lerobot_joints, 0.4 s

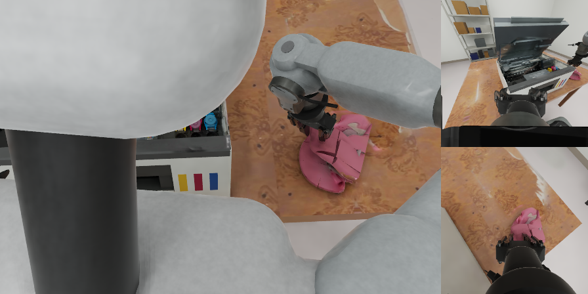R joints 16 47 -79 89 150 -5 66, 516 -250 63, 20 -20 -96, -43 -90 10, 33. L joints 116 -69 -72 -136 -25 32 32, 299 325 233, 79 -24 -56, -28 -96 2, 89. Camera -119 -109 1028, 52 5 -85, 9 -100 0
{"right_j1.pos": 16.5, "right_j2.pos": 47.4, "right_j3.pos": -78.5, "right_j4.pos": 88.5, "right_j5.pos": 149.6, "right_j6.pos": -4.6, "right_j7.pos": 66.4, "right_grip.pos": 36, "left_j1.pos": 116.3, "left_j2.pos": -69.5, "left_j3.pos": -72.1, "left_j4.pos": -136.3, "left_j5.pos": -24.6, "left_j6.pos": 32.3, "left_j7.pos": 32.3, "left_grip.pos": 100}

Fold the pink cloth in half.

{"right_j1.pos": 16.4, "right_j2.pos": 47.7, "right_j3.pos": -78.6, "right_j4.pos": 88.2, "right_j5.pos": 149.9, "right_j6.pos": -4.7, "right_j7.pos": 66.8, "right_grip.pos": 37, "left_j1.pos": 116.3, "left_j2.pos": -69.5, "left_j3.pos": -72.1, "left_j4.pos": -136.3, "left_j5.pos": -24.6, "left_j6.pos": 32.3, "left_j7.pos": 32.3, "left_grip.pos": 100}
